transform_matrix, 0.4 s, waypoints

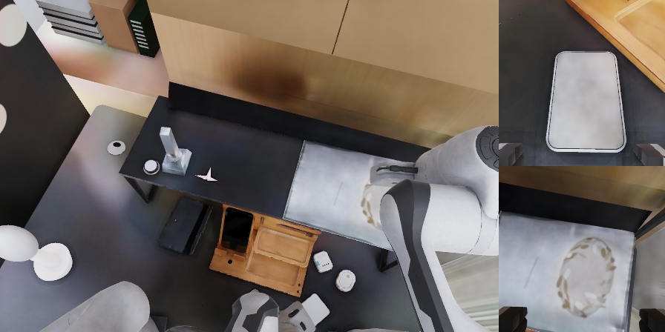R 330 -313 433, 23 -1 -97, -2 -100 0, 78. L 60 -51 31, 28 26 -92, 65 -76 -2, 76. Camera 8 6 1133, 43 2 -90, 8 -100 1
right matrix: 0.972 -0.019 0.234 0.330 -0.018 -1.000 -0.006 -0.313 0.234 0.001 -0.972 0.433; gripper: 0.078
left matrix: 0.706 0.650 0.281 0.060 0.595 -0.760 0.264 -0.051 0.385 -0.019 -0.923 0.031; gripper: 0.076

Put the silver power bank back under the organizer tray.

left matrix: 0.699 0.644 0.309 0.068 0.587 -0.765 0.266 -0.049 0.408 -0.005 -0.913 0.020
